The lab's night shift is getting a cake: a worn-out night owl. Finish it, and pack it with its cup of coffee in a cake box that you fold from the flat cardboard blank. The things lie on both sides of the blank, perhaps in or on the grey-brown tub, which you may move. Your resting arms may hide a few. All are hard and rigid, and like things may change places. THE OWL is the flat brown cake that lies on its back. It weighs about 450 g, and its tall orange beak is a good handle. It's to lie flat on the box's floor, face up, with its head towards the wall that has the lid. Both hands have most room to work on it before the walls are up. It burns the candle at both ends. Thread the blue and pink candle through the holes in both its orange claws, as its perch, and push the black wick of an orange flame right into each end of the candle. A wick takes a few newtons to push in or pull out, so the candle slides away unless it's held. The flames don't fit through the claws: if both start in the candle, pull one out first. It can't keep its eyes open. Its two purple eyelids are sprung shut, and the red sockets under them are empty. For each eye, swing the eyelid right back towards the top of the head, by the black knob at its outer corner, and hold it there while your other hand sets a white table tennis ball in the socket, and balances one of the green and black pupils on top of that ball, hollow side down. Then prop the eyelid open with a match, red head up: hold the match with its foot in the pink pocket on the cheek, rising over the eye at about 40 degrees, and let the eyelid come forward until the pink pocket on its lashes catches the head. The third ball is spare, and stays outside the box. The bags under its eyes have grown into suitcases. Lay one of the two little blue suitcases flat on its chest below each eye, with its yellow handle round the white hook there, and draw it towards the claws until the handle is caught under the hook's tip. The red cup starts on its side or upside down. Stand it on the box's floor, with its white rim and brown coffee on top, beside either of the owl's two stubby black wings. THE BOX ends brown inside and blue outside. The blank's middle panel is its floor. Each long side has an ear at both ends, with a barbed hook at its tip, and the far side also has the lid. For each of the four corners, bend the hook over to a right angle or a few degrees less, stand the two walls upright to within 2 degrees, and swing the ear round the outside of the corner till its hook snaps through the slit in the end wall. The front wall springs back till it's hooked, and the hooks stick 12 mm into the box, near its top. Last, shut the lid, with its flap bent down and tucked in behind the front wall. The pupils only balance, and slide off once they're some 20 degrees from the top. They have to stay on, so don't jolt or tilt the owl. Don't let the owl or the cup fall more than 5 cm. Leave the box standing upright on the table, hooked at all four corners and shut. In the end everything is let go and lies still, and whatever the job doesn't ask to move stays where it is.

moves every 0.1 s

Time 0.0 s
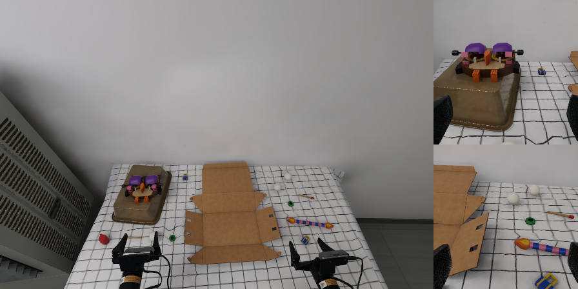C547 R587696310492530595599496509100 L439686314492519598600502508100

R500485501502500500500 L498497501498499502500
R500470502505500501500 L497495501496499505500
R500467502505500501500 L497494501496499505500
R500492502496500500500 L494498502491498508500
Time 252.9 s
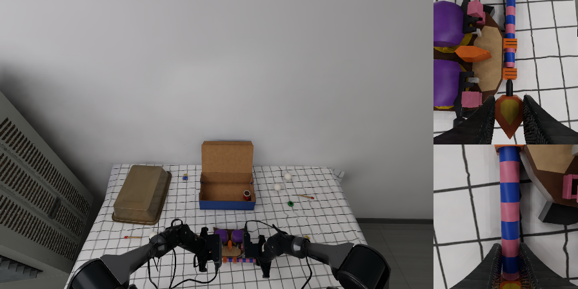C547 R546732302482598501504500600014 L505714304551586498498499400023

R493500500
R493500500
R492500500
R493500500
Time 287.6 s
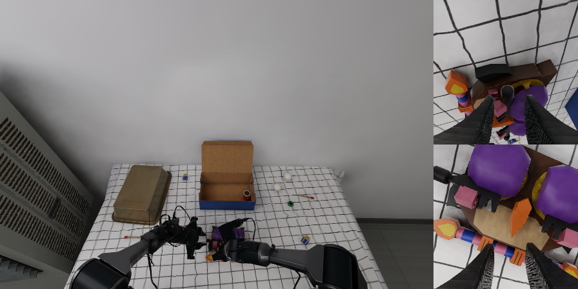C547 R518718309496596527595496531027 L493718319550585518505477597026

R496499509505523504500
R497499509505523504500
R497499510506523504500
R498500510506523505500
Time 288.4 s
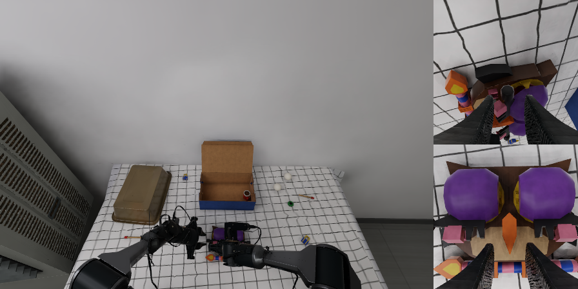C547 R518718313501593536600501495027 L493718319550585518505477597026

R497499502
R497499501
R497499501
R497499501
R497499501
R497499502
R497499501
R498499501
hold
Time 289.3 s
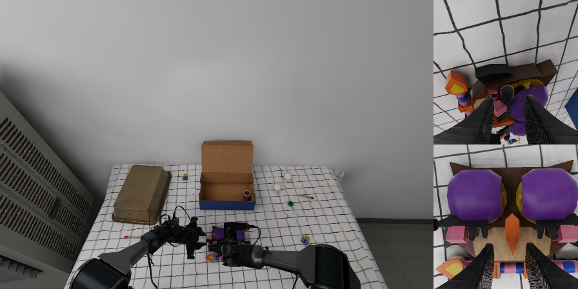C547 R517718313501593536600501495027 L493718319550585518505477597026

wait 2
R501502503
R503504504501501499500
R503503504
R503504504
R504505504501501500500
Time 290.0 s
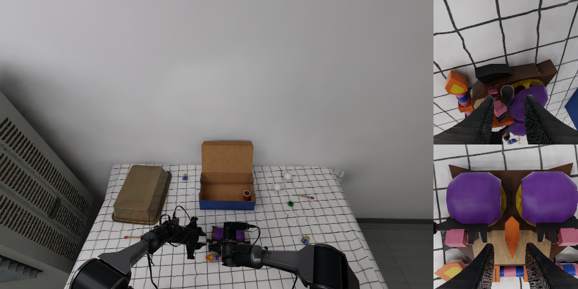C547 R518718314502593537600500495027 L493718319550585518505477597026

R503505503
R503504503
R502504502
R502504501
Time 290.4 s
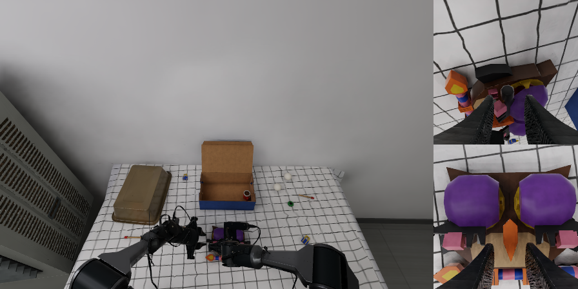C547 R518719314502592538600500494027 L493718319550585518505477597026

R502506502
R502509503
R503510504
R503511505
R503511505
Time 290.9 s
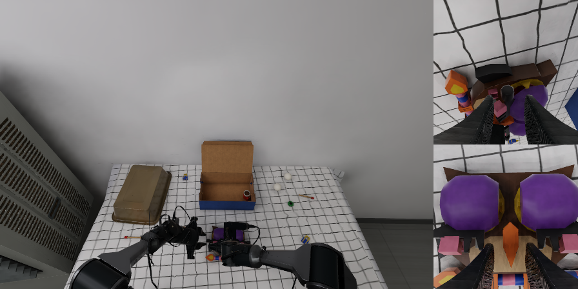C547 R518721315502592538600500494027 L493718319550585518505477597026

R502511504
R503511504
R503511504
R503511504
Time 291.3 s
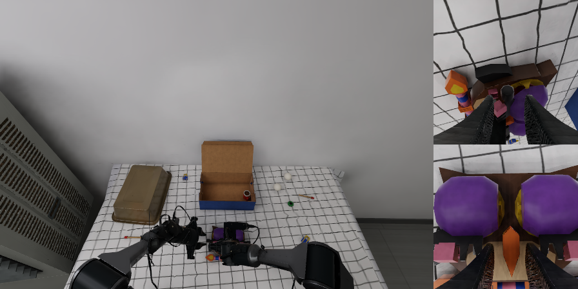C547 R518723316502592538600500494027 L493718319550585518505477597026

R503508503
R503505502
R503504501
R503504501
R503503501
R503503501
R503503501
R503503501
R503503501
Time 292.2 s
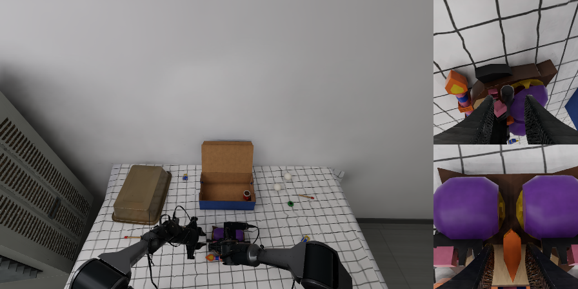C547 R518724316502592538600500494027 L493718319550585518505477597026

R502503501
R501502500
hold
hold
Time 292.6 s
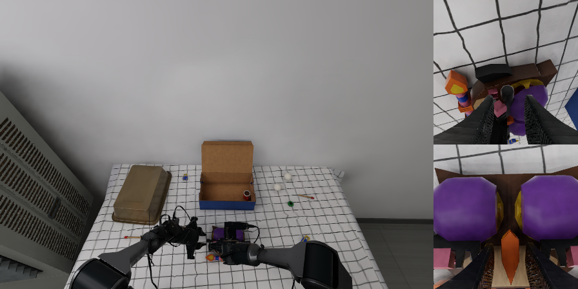C547 R518725317502593538600500494027 L493718319550585518505477597026

hold
hold
R501501500500500500473 L504505500
R500501500500500500473 L507510501
R500500500500500500486 L506509501
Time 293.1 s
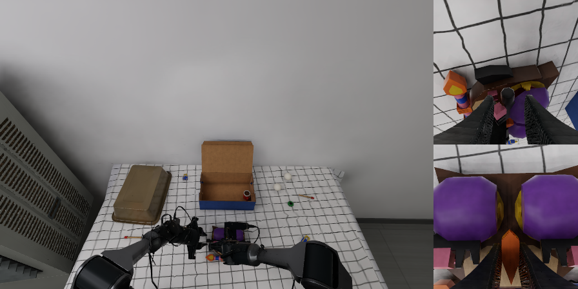C547 R518725317502593538600500494014 L494719319551584517503478598026

R500500500500500500486 L506509501502501501500
R501500500500500500486 L505509500
L505510500
L503508498
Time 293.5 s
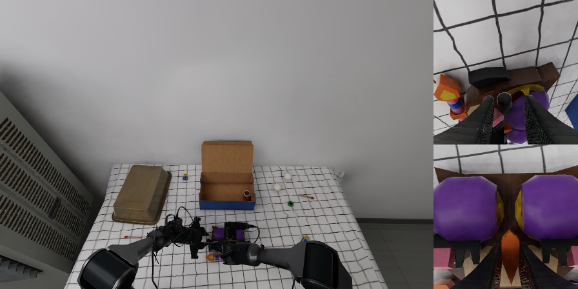C547 R518725317502593538600500494014 L496721320551584519503476597026

L502508498
L503509498
L503510498
L504510498
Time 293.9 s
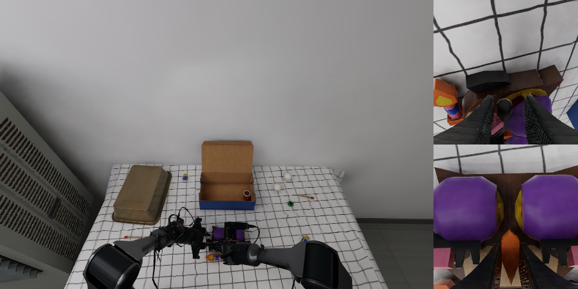C547 R518725317502593538600500494014 L497723321551584519503477597026

L502507497
L501504497
L499503496
L499503496
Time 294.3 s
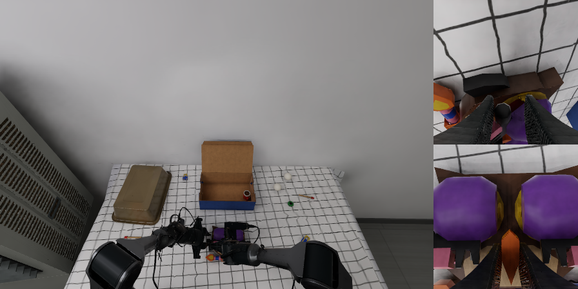C547 R518725317502593538600500494014 L498724321550584520503476597026

L499503496
L499503496
L499503496
L499503496
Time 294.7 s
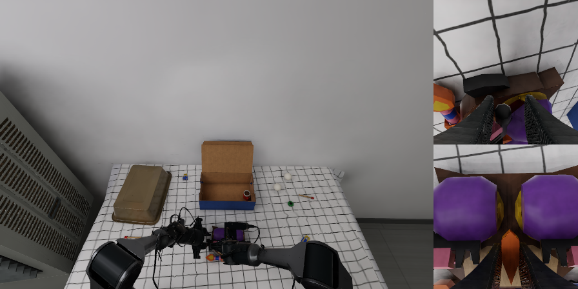C547 R518725317502593538600500495014 L498724321550584519503476597026

L499502496
L500501497
hold
hold
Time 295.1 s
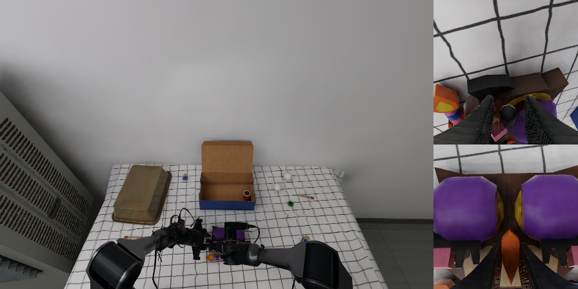C547 R518725317502593538600500495014 L498725320550585519504476597026

L500500500500500500495
L499500500500500500495
L499500500500500500495
L499500500500500500495
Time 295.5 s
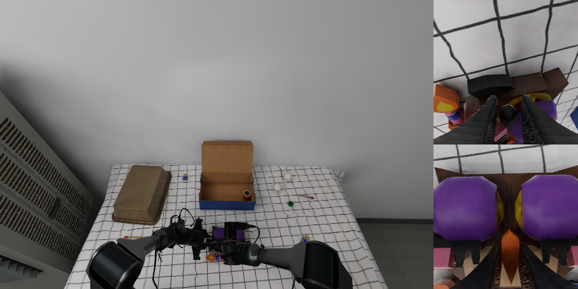C547 R518725317502593538600500495014 L498725320550585519504476597019

L499500500500500500495
L499500500500500500495
L499500500500500500495
L500500500501500500495
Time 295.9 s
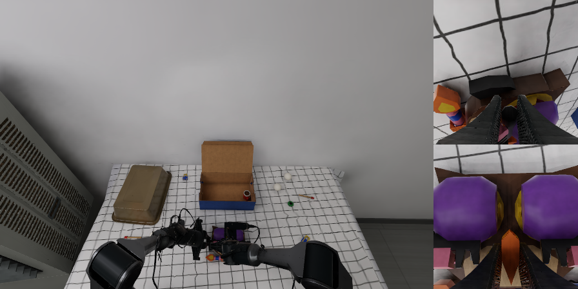C547 R518725317502593538600500495014 L497725320550585518504476597014

L500500501501500500495
L500500501500500500495
L500499501500500500495
L500499501500500500509
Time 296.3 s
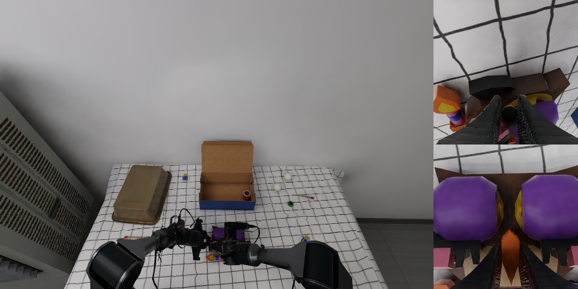C547 R518725317502593538600500495014 L497725320550585519505476597014

hold
hold
hold
L500497503493500499500
L500494504486500499500
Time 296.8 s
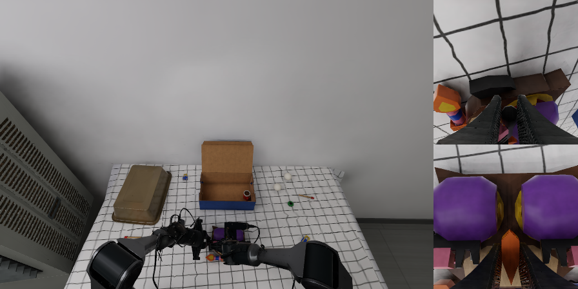C547 R518725317502593538600500494014 L497725320550585515505480598014

L500492505480500498500
L500491506478500498500
L500491506477499498500
L500491507478499499500
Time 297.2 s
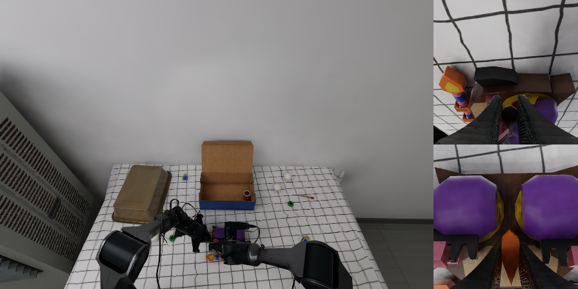C547 R519725317502593538600501494014 L498723321551586493506504600014

L501491510485499498500
L501492513493499497500
L501493516498498496500
L501495518500498496500
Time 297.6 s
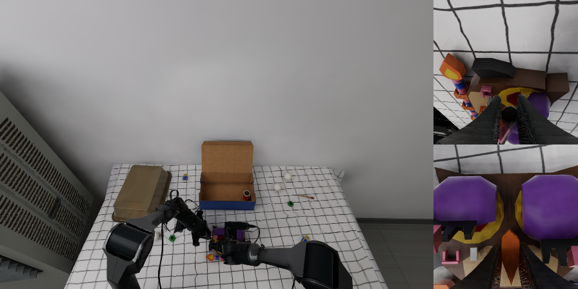C547 R519725317502593538600501494014 L498721324553583485506514599014

L501497519500498496500
L501499520501498496500
L501502519501499496500
L501504518501499496500
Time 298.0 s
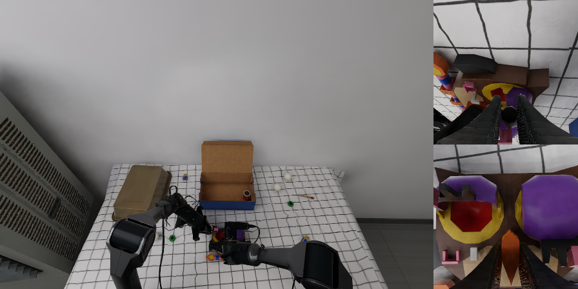C547 R519725317502593538600500494014 L498721329556582485505514599014

L501505515500499496500
L501506512500499496500
L501505510500499497500
L501506508
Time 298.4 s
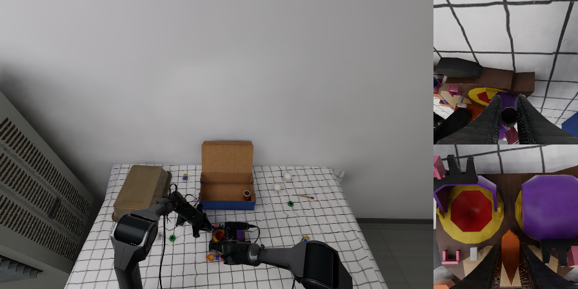C547 R519725317502593538600500494014 L498724332558580486505514599013

L501506507500499498500
L501507508
L501506506
L500504505
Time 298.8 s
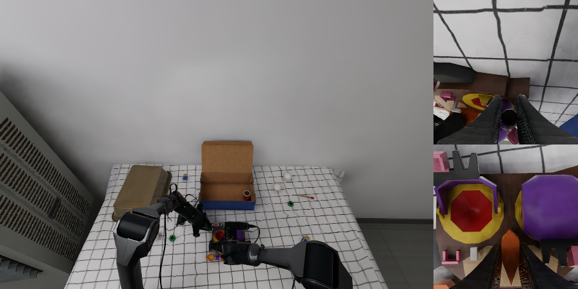C547 R519725317502593538600500494014 L499725334559579485506514599013

L500502504
L501500504
L501500504
L501500504
L500500504
L500500504
L501500504
L501500504
L500500504
L500500503
L501499503
L501499503
L500499503
L500500503
L501500503
L501500503
L500499503
L500499503
L501500503
L501499503
L501499503
L501500503
L500500503
L500499503
L500499503
L501499503
L501499503
L500500503
L500499503
L500499503
R499500500500500500514 L501500503500499499504
R500500500500500500509 L501499503
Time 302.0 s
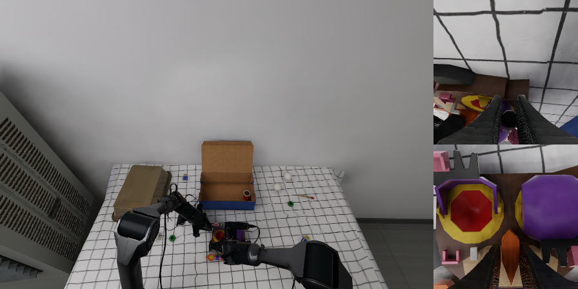C547 R519725317502593538600500494020 L499726334559579485506514599013

R500500501500500500506 L500499503
L500499503
L501499503
L501499503
L500499503
L500499503
L501499503
L501499503
L500499503
L500499503
L501499503
L501499503
L500499503
L500499503
L501499503
L501499503
L500499503
L500499503
L500499503
L501499503
L501499503
L500499503
L500498502
L501498502
L501498502
L500498502
L500498503
L500498503
L500498502
R499488494 L501498502
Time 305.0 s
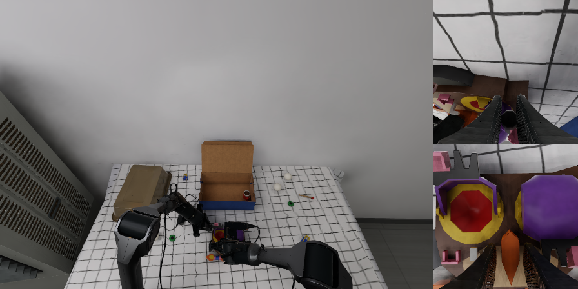C547 R519725317502593538600500494023 L499726334559579485506514599013

R498475489 L500498503
R502469502502503501540 L500498503
R506468517503506501540 L501498502
R510476530505507502528 L501498502
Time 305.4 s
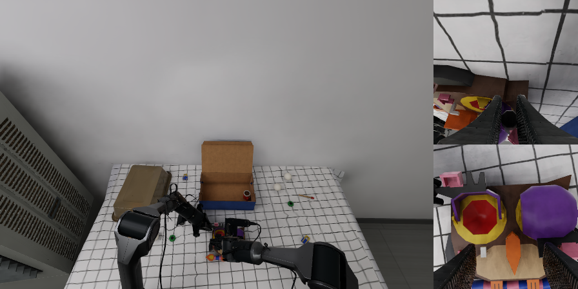C547 R518717319502592539599503489060 L499726334559579485506514599013

R514482538505509502509 L500498503
R515485539505508502500 L500498503
R516485540506508502500 L501498502
R517485540506508501500 L501498502
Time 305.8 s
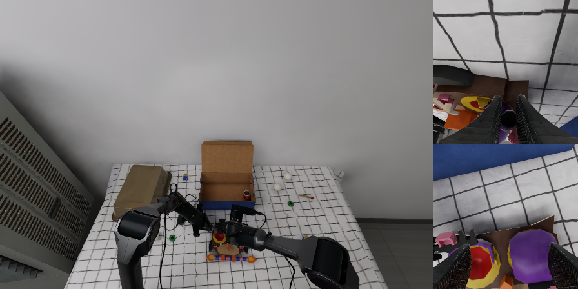C547 R523713332504590543597506478065 L499726334559579485506514599013

R517485539506507501500 L500498503
R518485538506507501500 L500498503
R521487537506507501500 L501498503
R521489536505507500500 L501498502
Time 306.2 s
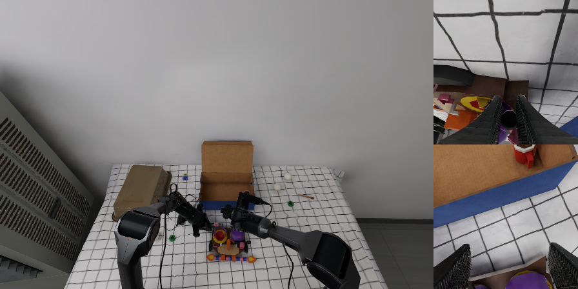C547 R530709344507587548594510468065 L499726334559579485506514599013

R523490536505507500500 L500498502
R525490536505507499500 L500498503
R526491534505507499500 L501498503
R527492534505507499500 L500498502
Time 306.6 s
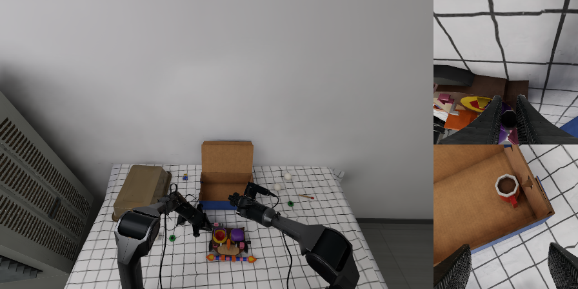C547 R539706355512585551590512459065 L499726334559579485506514599013

R528494533505507498500 L500498502
R528495532505506498500 L501498503
R530497530504507498500 L501498503
R531499530503507498500 L500498502
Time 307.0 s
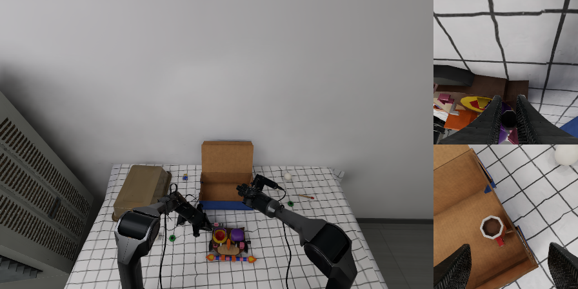C547 R549705365518583553586512451065 L499726334559579485506514599013

R531500528503507497500 L500498502
R533504527502507497500 L501498503
R534506526502506496500 L501498503
R534508524501506496500 L500498502
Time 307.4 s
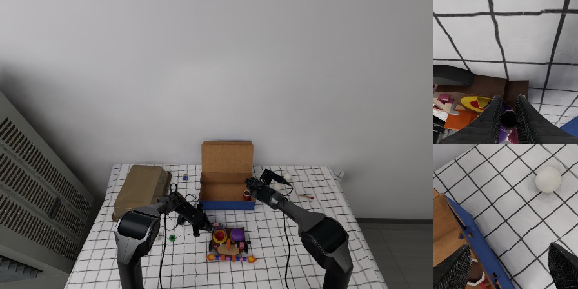C547 R560708373526582552582510443065 L499726334559579485506514599013

R534511522500506496500 L500498502
R533513520500506496500 L500498502
R531514517499505495500 L500498502
R521509512500503496500 L501498503
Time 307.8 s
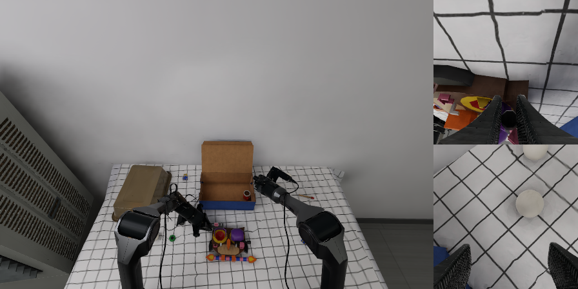C547 R571713379533581548577506437065 L499726334559579485506514599013

R517508509499502497500 L501499502
R515508507499502498500 L500499502
R514509507499502498500 L500499502
R513509505 L501499502
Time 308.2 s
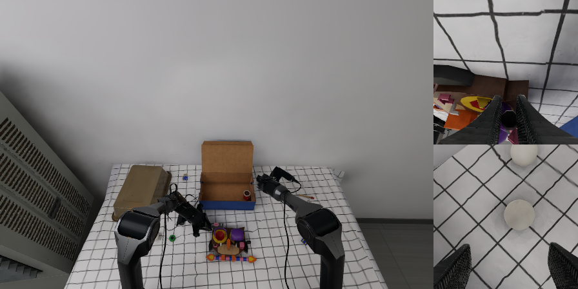C547 R577716381536581545575503434065 L498726334559579485506514599013

R510507505499500498500 L501499502
R508504504500500498500 L500499502
R507504504499500498500 L501499502
R507503504 L501499502
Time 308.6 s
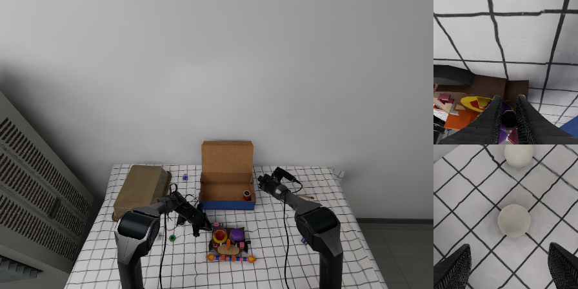C547 R579719382538582544574502433065 L498726334560579485506514599013

R507503504500500498500 L501499502
R506503503 L501499502
R504501502 L501498502
R502499502 L500499502
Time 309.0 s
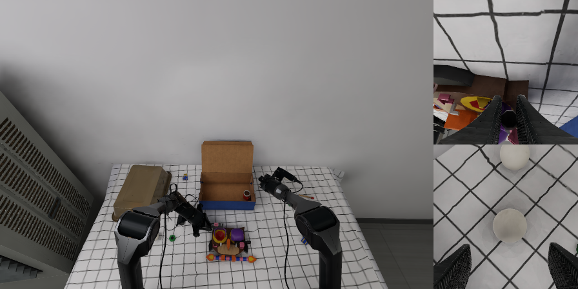C547 R581720382539581543574501432065 L498726334560579485506514599013

R501499502 L501499502
L501499502
L500499502
L500499501
R500498501 L501499502
L501498502
L501498501
